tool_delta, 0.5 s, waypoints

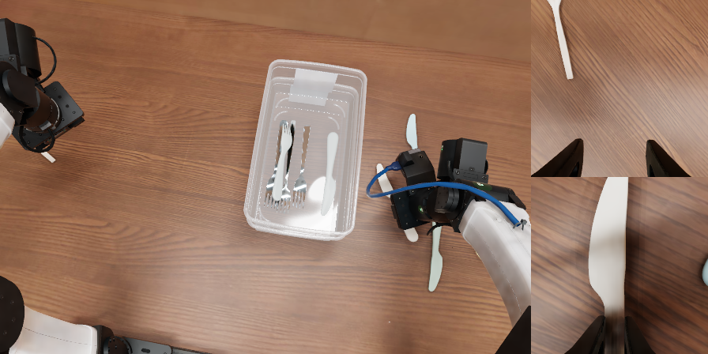R 267 720 177, -13 96 25, 96 5 29, 14. L -366 604 293, -24 93 26, 76 2 65, 40. Camera 754, 0 95 31, 100 0 0

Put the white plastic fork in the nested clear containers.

R556502370495510498487 L573425556507500480505
